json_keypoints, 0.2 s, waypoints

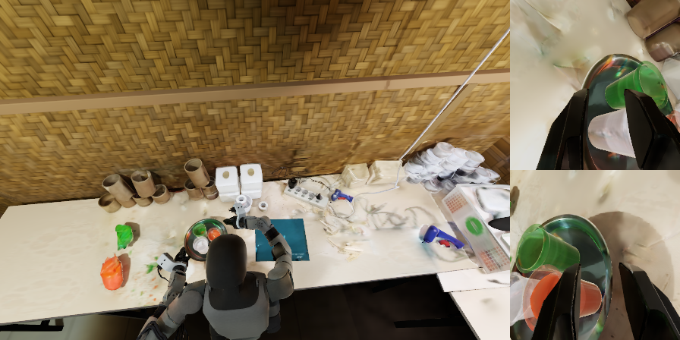R 337 57 110, 39 74 -55, 43 -67 -60, 27. L 200 264 118, 85 17 -49, 47 -66 59, 26. Camera -115 -58 1088, 61 -4 -79, -7 -100 -1
{"right": {"points": [290.1, -31.4, 175.3, 326.6, 73.2, 123.6, 346.8, 41.8, 95.5]}, "left": {"points": [97.3, 243.5, 176.9, 210.5, 248.8, 131.5, 189.1, 279.0, 104.6]}}

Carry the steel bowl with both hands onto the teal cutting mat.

{"right": {"points": [288.5, -26.5, 177.8, 324.1, 78.6, 126.7, 344.8, 48.1, 99.1]}, "left": {"points": [96.5, 241.9, 178.1, 209.7, 246.6, 132.5, 188.3, 276.7, 105.5]}}
